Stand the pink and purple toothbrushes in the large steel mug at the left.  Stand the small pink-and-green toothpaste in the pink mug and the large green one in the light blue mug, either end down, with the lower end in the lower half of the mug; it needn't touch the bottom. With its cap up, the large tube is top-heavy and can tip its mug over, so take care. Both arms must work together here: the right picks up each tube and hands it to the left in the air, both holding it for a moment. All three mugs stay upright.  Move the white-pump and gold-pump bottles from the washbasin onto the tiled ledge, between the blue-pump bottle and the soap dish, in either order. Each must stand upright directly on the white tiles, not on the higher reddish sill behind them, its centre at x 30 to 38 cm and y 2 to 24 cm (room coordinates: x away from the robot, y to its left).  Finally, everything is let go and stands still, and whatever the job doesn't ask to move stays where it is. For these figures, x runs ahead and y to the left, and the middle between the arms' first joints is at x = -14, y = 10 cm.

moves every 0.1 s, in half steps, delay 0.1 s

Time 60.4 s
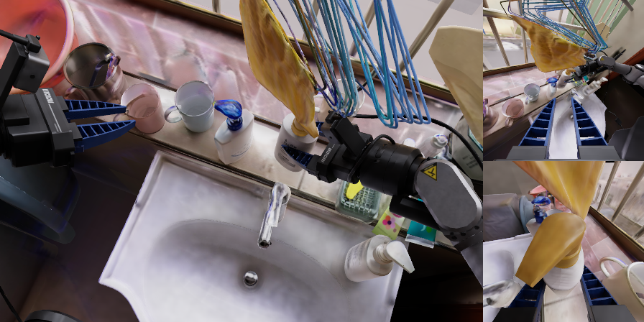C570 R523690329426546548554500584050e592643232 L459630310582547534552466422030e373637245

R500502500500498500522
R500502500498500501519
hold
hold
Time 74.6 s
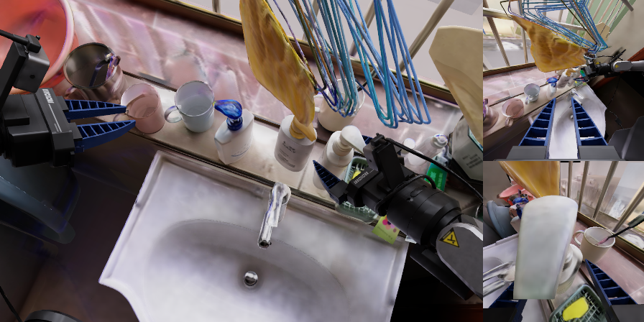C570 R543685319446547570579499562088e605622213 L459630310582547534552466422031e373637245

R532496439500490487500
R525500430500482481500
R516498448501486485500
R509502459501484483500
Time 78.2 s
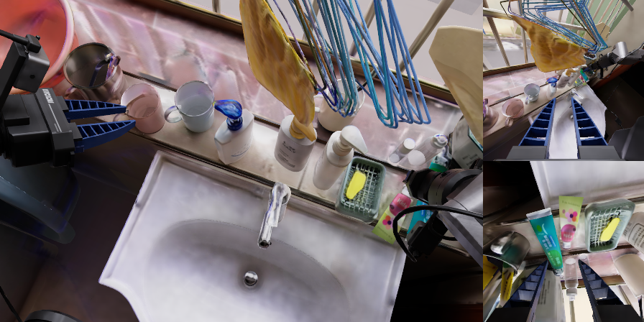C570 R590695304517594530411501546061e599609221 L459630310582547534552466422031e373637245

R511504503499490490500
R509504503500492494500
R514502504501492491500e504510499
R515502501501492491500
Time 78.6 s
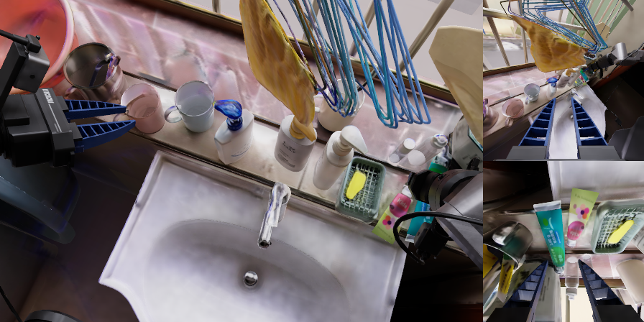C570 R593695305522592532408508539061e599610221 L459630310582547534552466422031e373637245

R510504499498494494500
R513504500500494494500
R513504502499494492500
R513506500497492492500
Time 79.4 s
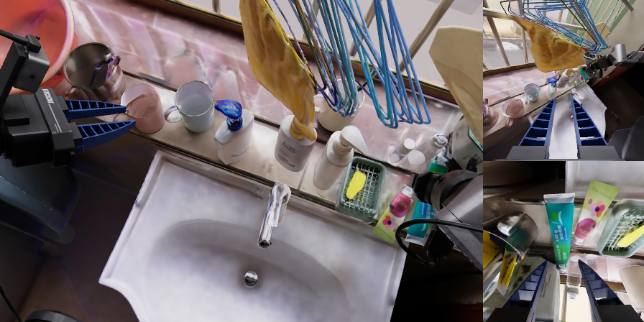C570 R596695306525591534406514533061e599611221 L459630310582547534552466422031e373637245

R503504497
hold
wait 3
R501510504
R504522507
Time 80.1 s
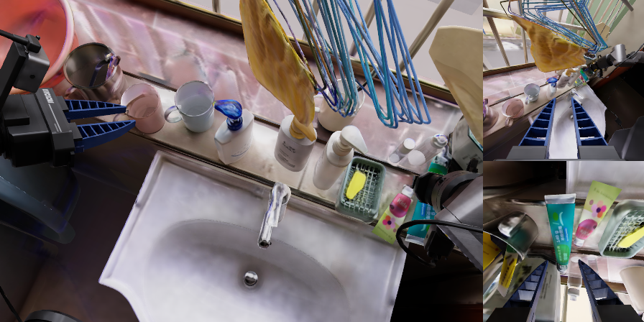C570 R596696306525591534407514533061e599611221 L459630310582547534552466422031e373637245

R505528509
R504528507499500498500
R505526509
R507528508
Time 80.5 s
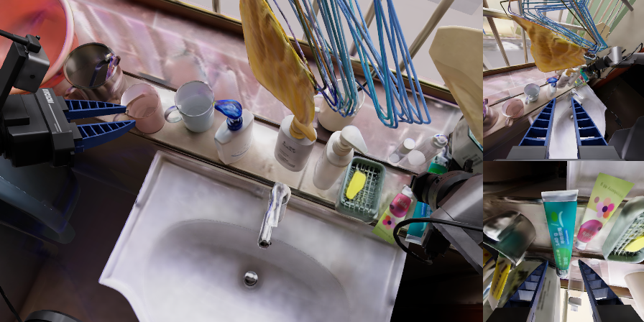C570 R597701307526590534407514533061e599614223 L459630310582547534552466422031e373637245

R510532511
R513538513
R510534511
R509526509
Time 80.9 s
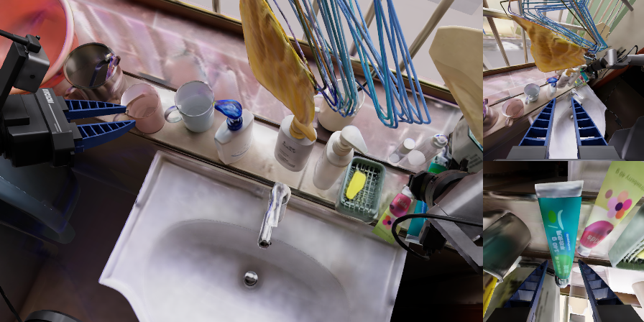C570 R600708310526591534407515533061e598617225 L459630310582547534552466422031e373637245

R504516507
R503510503
R501504502500498500460
R501502502500498500460
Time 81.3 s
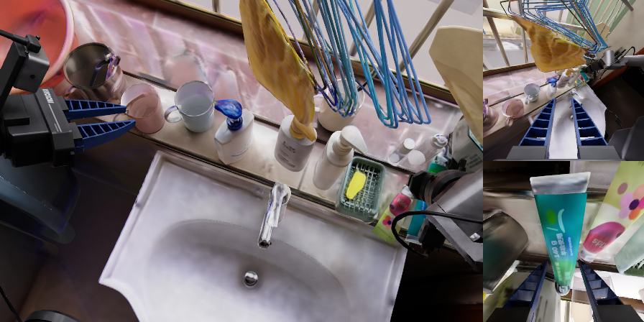C570 R600710311526591534407514533048e597619226 L459630310582547534552466422031e373637245

R500502500500498500460
R500500500500500500460
R500500500500500500460
R500500500500500500460
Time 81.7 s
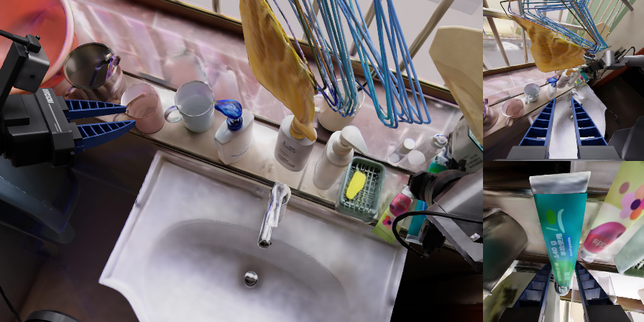C570 R600710311526590534406514532042e598619226 L459630310582547534552466422031e373637245

R498490501
R496478501
R493448504
R491424509
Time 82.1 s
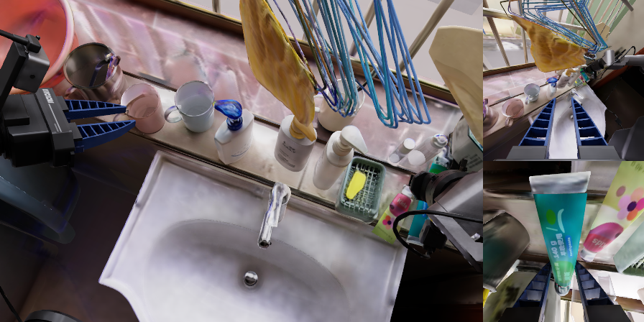C570 R600707310526591533407515532042e598617226 L459630310582547534552466422031e373637245

R493444511
R496476508
R499494503
R499494503
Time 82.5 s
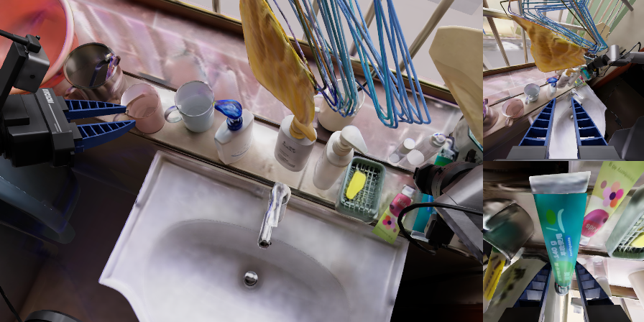C570 R599700311525591534406514532042e597614225 L459630310582547534552466422031e373637245

R499494503
R499496503
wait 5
R496498482
R493494466498502501490
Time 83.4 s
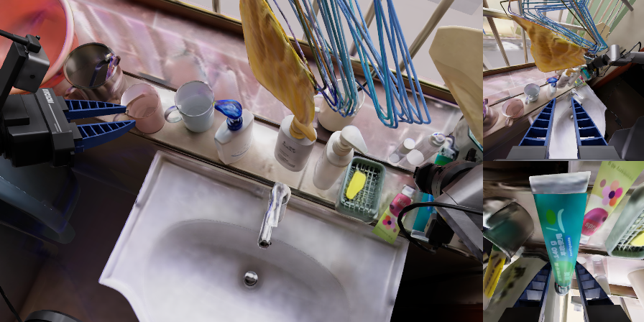C570 R599700310525590534406514532042e598613224 L459630310582547534552466422031e373637245

R493494448497506505490
R492494439497510511490
R494496432496516518490
R496494436496520520490
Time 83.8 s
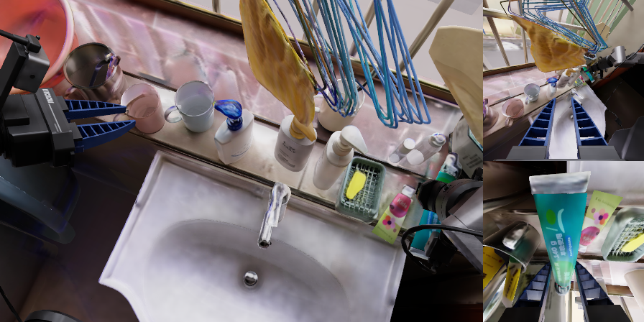C570 R597698299521593530408508539042e601611216 L459630310582547534552466422031e373637245

R494494445495522523490
R490494453496524525490
R485492467497522522490
R481490475496520520490
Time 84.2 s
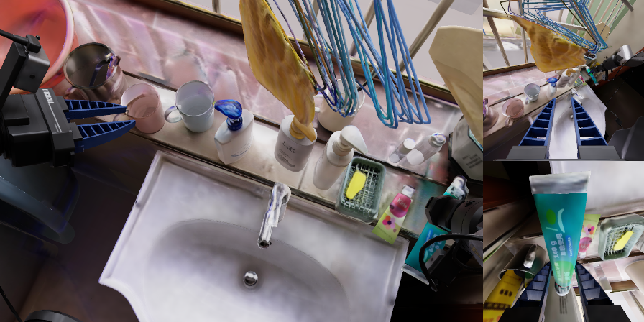C570 R595696289509596525416494553042e604609209 L459630310582547534552466422031e373637245

R465484484497522522490
R454478490498526526490
R443470500498526526490
R439466506498528526490
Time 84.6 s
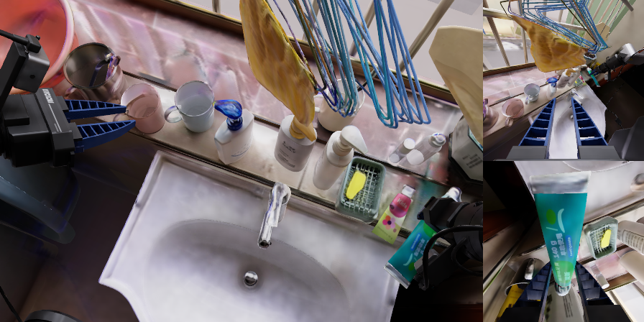C570 R585692286496597522429482568042e604608208 L459630310582547534552466422031e373637245

R460478507499516515490
R460480507499514515490
R445474506497522522490
R458478508499514515490
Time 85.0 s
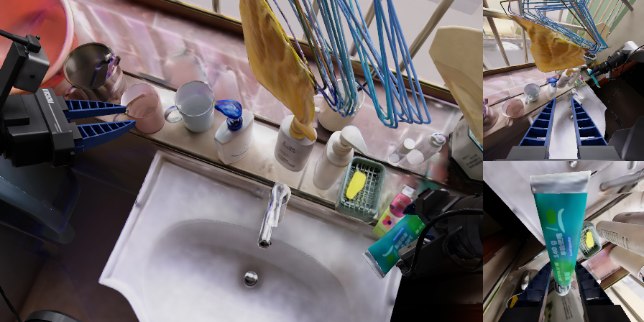C570 R575687288485596522443473578042e604607209 L459630310582547534552466422031e373637245

R461480509499514515490
R446476508497524522490
R457480510499516515490
R455480511499514515490e499508511
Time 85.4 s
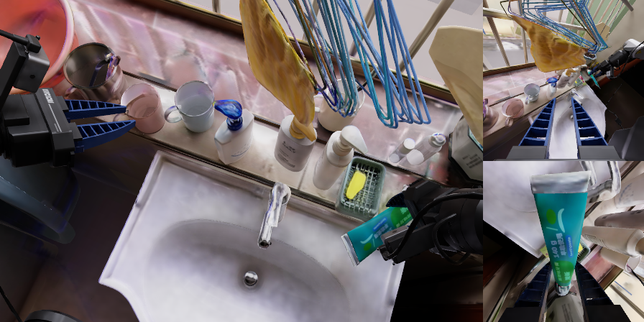C570 R567683289477595523456469584042e603607210 L459630310582547534552466422031e373637245

R441476511497522522490e497508511
R454482507497514516490
R454484509499514515490
R439478512497522522490
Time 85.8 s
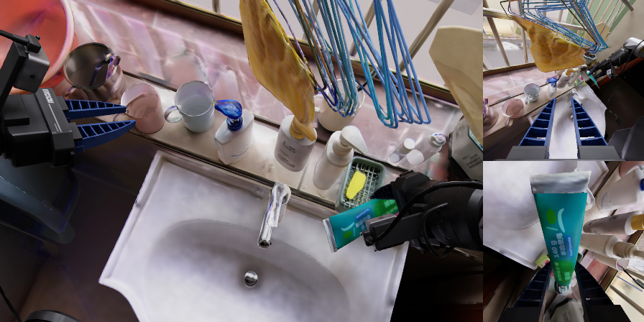C570 R557679291469592525473466590042e602607212 L459630310582547534552466422031e373637245

R451482510499514515490
R453484511499514515490
R440478516498522520490
R447482511499516517490
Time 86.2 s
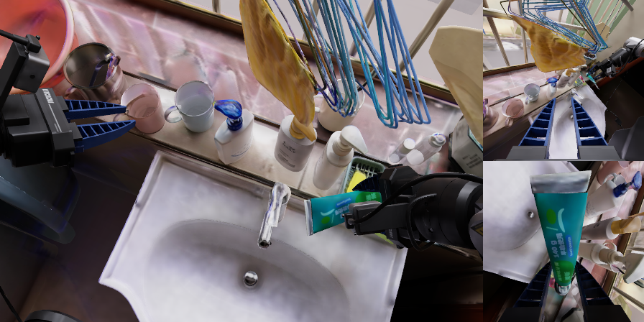C570 R546675294461587529491465593042e601607214 L459630310582547534552466422031e373637245

R447484511499514517490
R439484514496520520490
R445484512497514516490
R443484513499514515490
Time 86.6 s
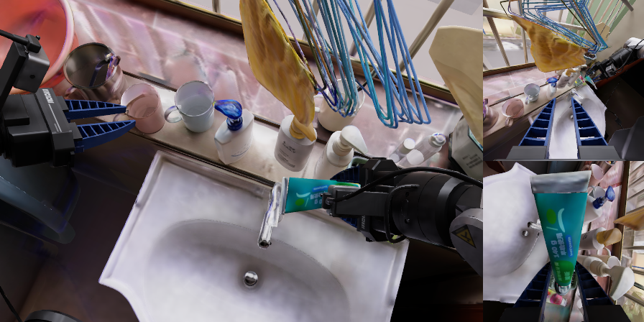C570 R536671296454583532506467594042e600606216 L459630310582547534552466422031e373637245

R434484516498520520490
R441488511499514517490e495508516
R443490513499514515490e494510519
R434488516496520520490
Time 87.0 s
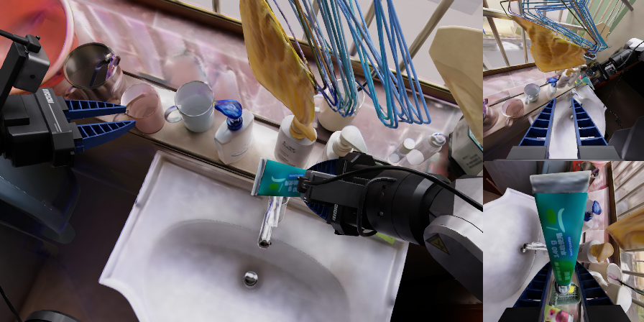C570 R524668300449577538523469592042e598606219 L459630310582547534552466422031e373637245

R436490511497516518490
R439490512499514517490
R434490516498516520490
R435490513497516518490
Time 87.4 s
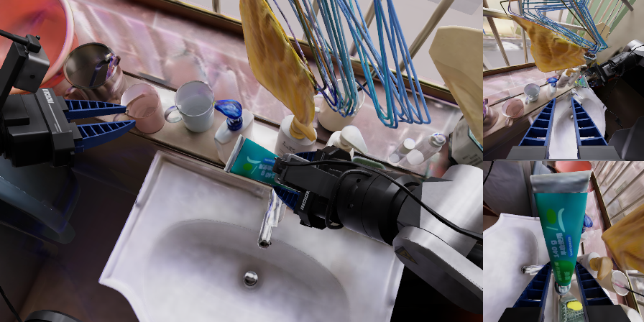C570 R511665303444570544539475589042e595605224 L459630310582547534552466422031e373637245

R435492513497516516490
R431490515497516518490
R432492512499514517490
R434492511499514515490
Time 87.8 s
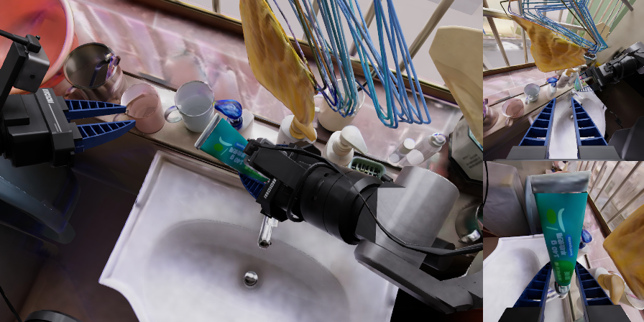C570 R498662307442563551553483583042e589603229 L459630310582547534552466422031e373637245

R432494512497516516490e468508538
R434494511499514515490e473522539
R457498504499508511490
R467500503499506509490
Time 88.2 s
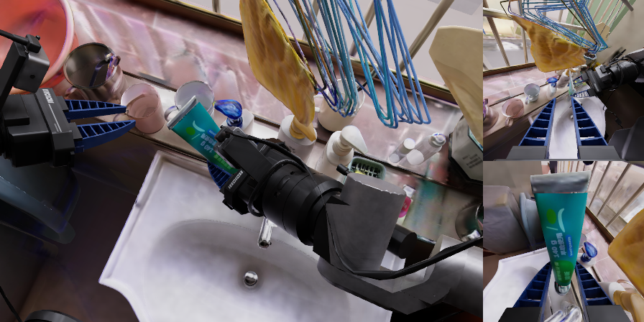C570 R487661309441558557563489577042e584603235 L459630310582547534552466422031e373637245

R468498506497508509490
R466500505499506509490
R473500507500506506490
R478502503497504505490
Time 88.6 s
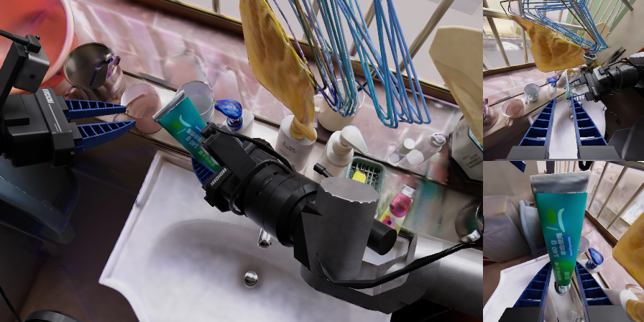C570 R481660311441555560568493573042e581606239 L459630310582547534552466422031e373637245

R482500502497502505490e494528515
R487500504499504504490e498532513
R488500502
R487500500499502503490
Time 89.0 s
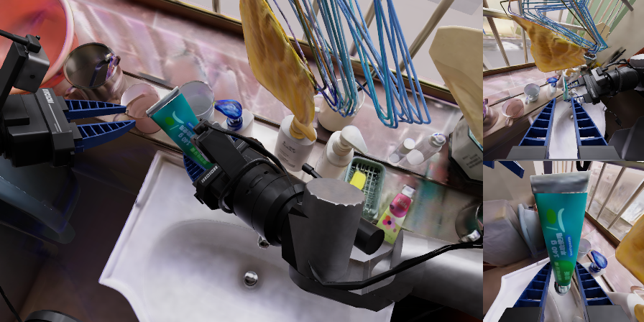C570 R478659311441554561569495572042e580610241 L459630310582547534552466422031e373637245

R488500502499502504490e497528511
R488500502499502504490e498536513
R492504501
R496502499
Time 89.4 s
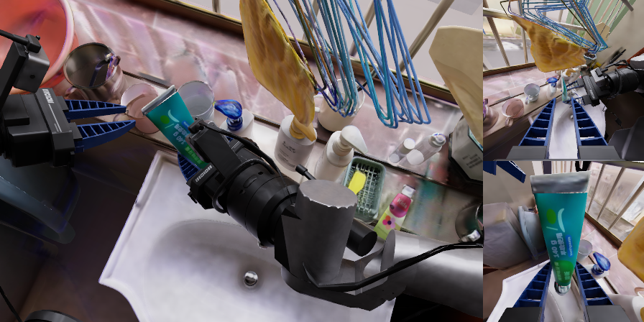C570 R476659312441553561571497571042e579614243 L459630310582547534552466422031e373637245

hold
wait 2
L508504506e501494504
L530516521497496499500e502486512
L556534534496494499500e505474521
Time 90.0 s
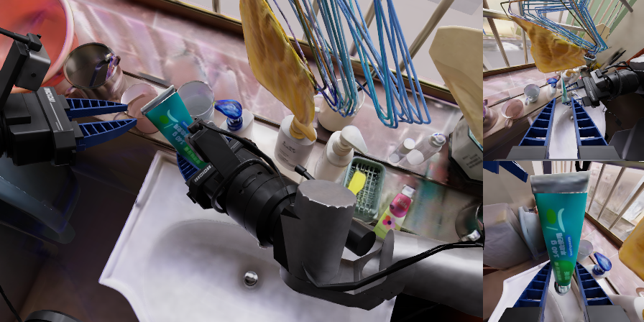C570 R477659312441553561571497571042e579614243 L462630312582546535553465423031e373636246

L570546532494496500500e506468525
L565546523e506470523
L542534511496500499500e505482515
L518518503e502494506
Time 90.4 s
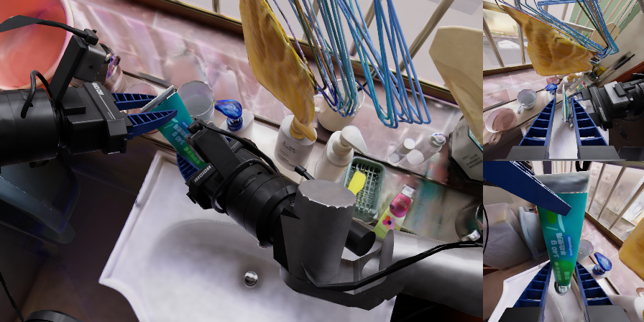C570 R476659312441553561571497571042e579614243 L473638317581546536554462425031e374631250

L504506501
hold
hold
hold
L500502500501500502469
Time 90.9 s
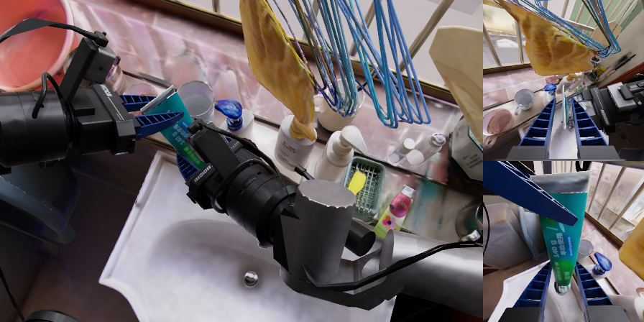C570 R476659312441553561571497571042e579614243 L474639318581546535554462425031e374631250

L500502500503498501469
L500502500502498499481
L498502501500500500491
L498502501500500500492
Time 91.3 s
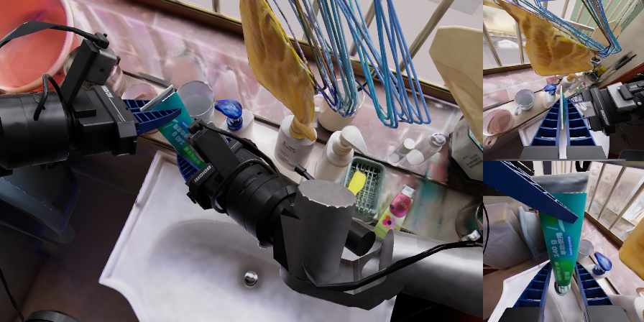C570 R476660312441553561571497571042e579614243 L474639317581546536555462425008e374631250

L498500501500500500492
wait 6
R500500500500500500522
R500500500500500500522
R500500500500500500519
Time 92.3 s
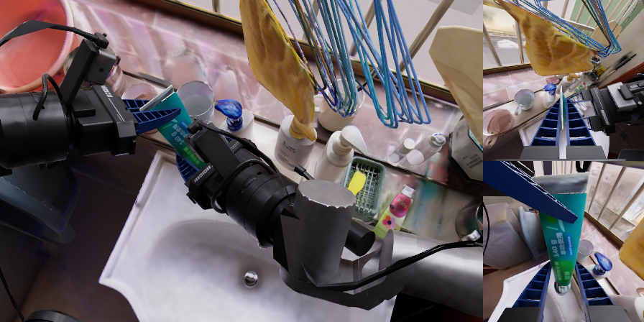C570 R476659312441552561570497571059e579614243 L474639318581547536555463425008e374631250

L504496499
L504496499
hold
hold
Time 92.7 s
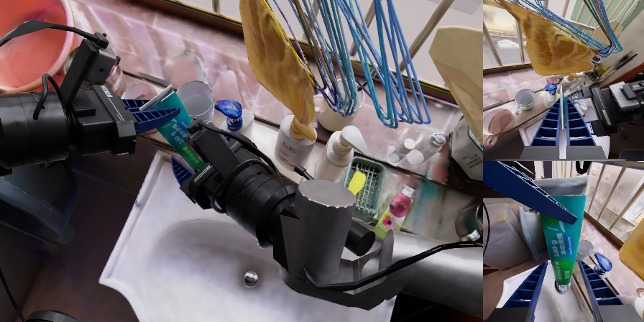C570 R476659312441552561570497571062e581614242 L474639317581546536555462425008e374631250

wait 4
R516488484
R532474468
R545466459503496495500
R551468458503492491500
R548470461501492491500e540482455
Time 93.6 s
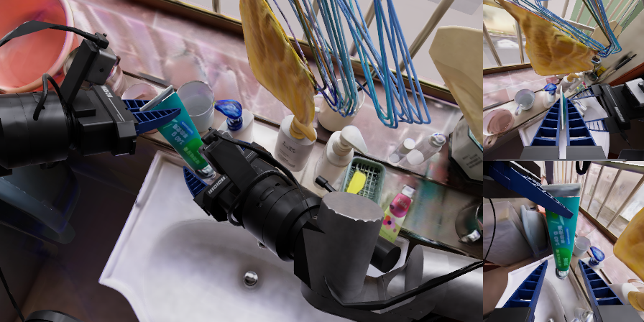C570 R485655304441555559568495573062e586610236 L474639317581546536555462425008e374631250

R547482465503484484500e536486456
R551498468504478480500
R552510480503476476486
R548518486502474474486
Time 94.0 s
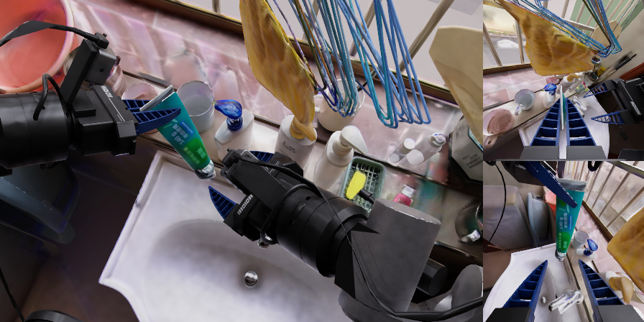C570 R494654297440562551554484582057e593607228 L474639317581546536555462425008e374631250

R550524492504476473491
R552528491504476473500
R558532489502474474500
R562532490502474474500
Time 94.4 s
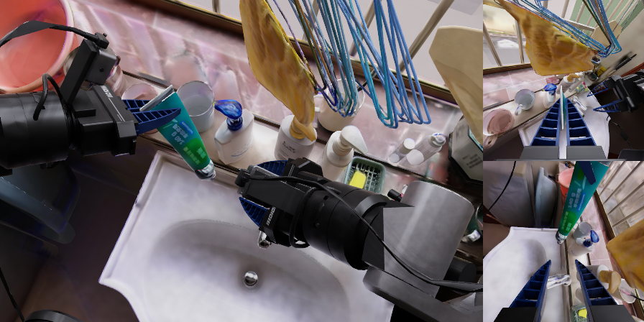C570 R504660294445572541532473591049e595607225 L474639317581546536555462425008e374631250

R565534493504476473500
R565534493504476473500
R540522495501486485500
R541522497501486485500
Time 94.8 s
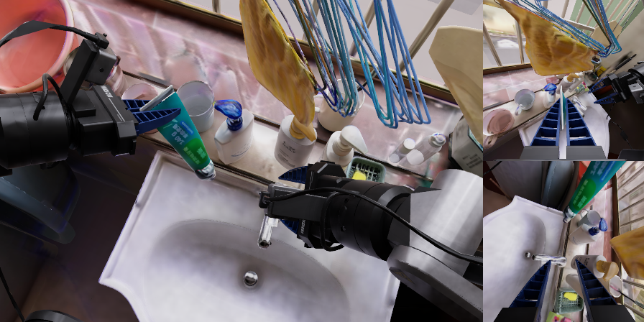C570 R516666293452580535513467593049e597609223 L474639317581546536555462425008e374631250

R555530494503478476500
R546524497501488483500
R544526498501486483500
R558532497501478477500
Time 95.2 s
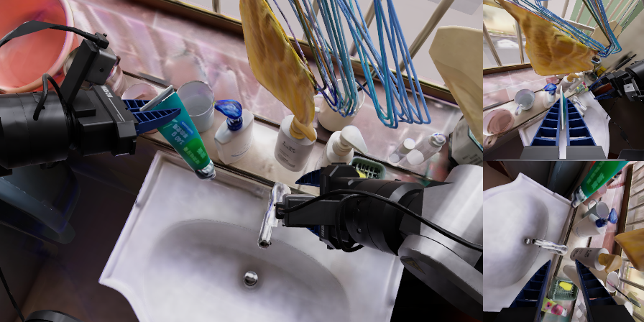C570 R525670292459586531495464593049e598610222 L474639317581546536555462425008e374631250

R546526499499486484500
R545526502501486483500
R557534500503478478500
R546528499501486483500
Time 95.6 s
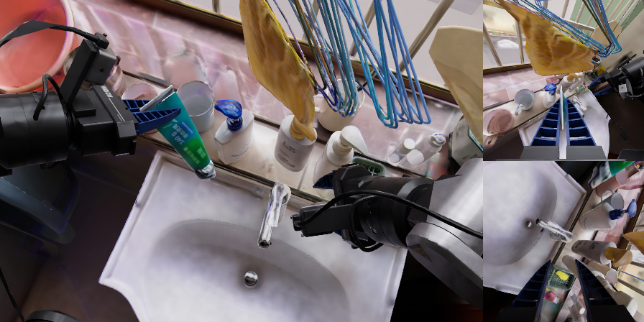C570 R536676292468591527477464590049e598611222 L474639317581546536555462425008e374631250

R547526501499486484500
R558530504501478477500
R545526502501484483500
R543528502499484484500
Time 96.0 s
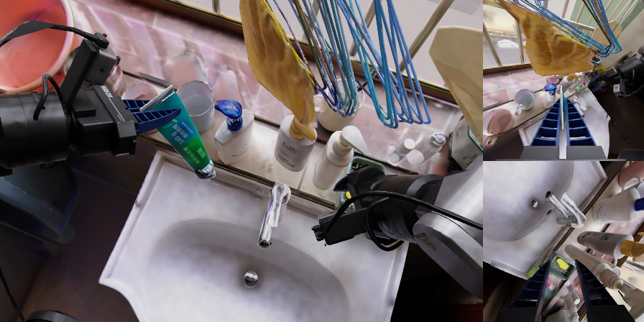C570 R545681293477594525462467587049e599612222 L474639317581546536555462425008e374631250

R557532506499478479500
R546528504499486484500
R546526504499486484500
R555532507501476477500
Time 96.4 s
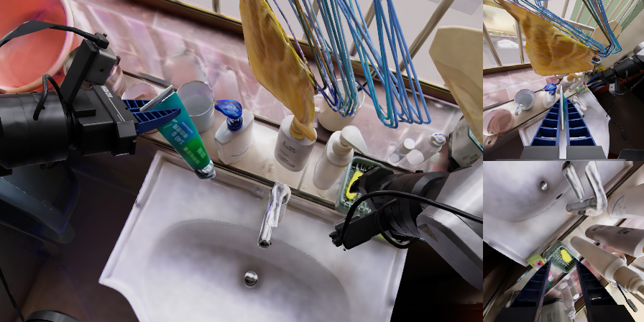C570 R555686295486596523447473580049e599613222 L474639317581546536555462425008e374631250

R546526504499484484500
R544526504499484484500
R556530511499478477500e494496506
R544528506498484482500e494492506
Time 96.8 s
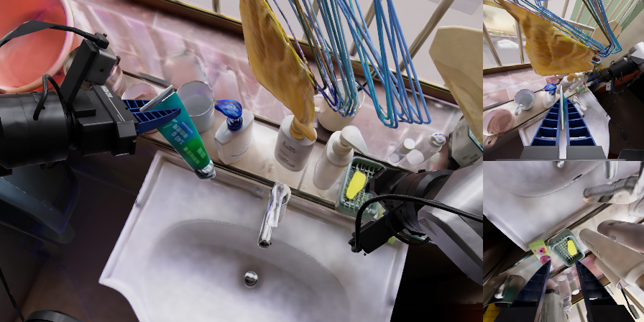C570 R566691296497597522432482571049e599614223 L474639317581546536555462425008e374631250

R542522511501486483500
R544522513501482483500
R543524509499484484500
R525516504499490492500
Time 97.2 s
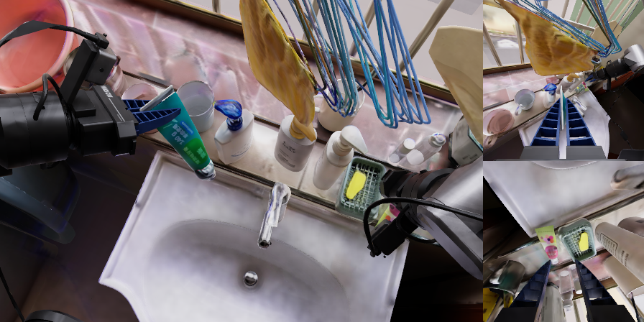C570 R575695299506597523423490563049e598614224 L474639317581546536555462425008e374631250

R518514504500492494500
R521514506499492492500
R522514503497492491500
R516512503497492492500
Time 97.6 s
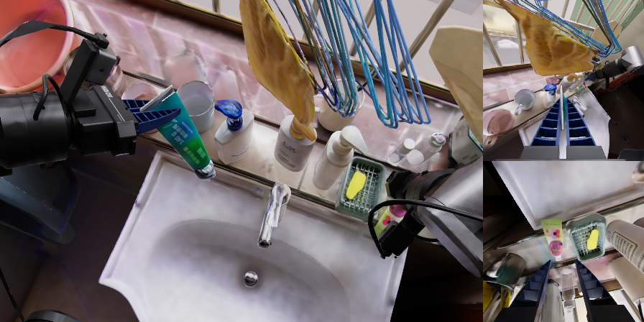C570 R579697300510597523419494559049e598615224 L474639317581546536555462425008e374631250

R515510501500494494500
R513510500e498492501
R509508501499496496500e496490501
R511504503499496496500
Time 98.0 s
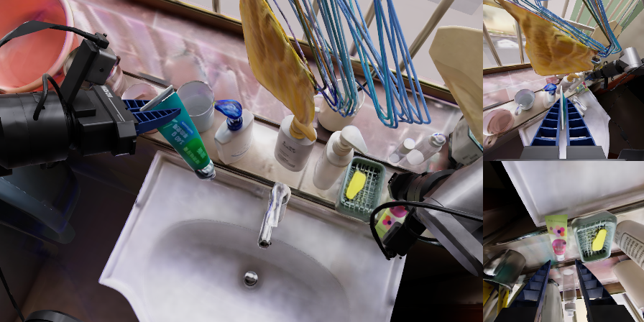C570 R581699300513596523417497556049e598614224 L474639317581546536555462425008e374631250

R509504503501496496500
R509506503501496496500
R504506501
R501504497
